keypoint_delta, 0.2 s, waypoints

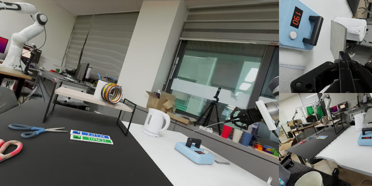R 509 8 766, -67 58 47, -48 -81 32, 2. Camera 264, 0 0 100, 95 -30 0

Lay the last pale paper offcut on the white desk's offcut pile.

R535502524522501523528509524
